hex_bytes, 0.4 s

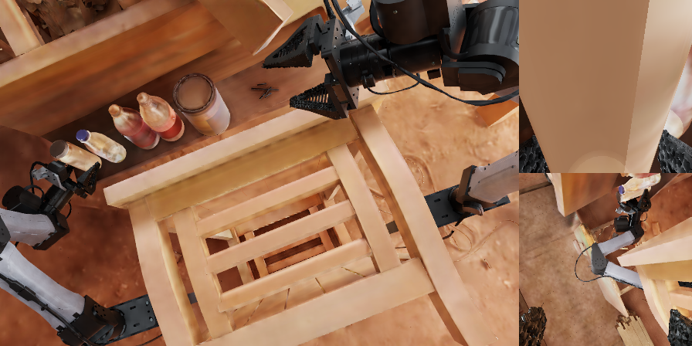R -4 455 247, -90 44 2, 41 85 -33, 79. L -558 904 277, 47 15 87, 88 -4 -47, 70. Camera 890, -9 97 25, 100 9 0

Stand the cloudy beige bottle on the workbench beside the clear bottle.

8008008008008008002958848AB4B87AF8187A73DF
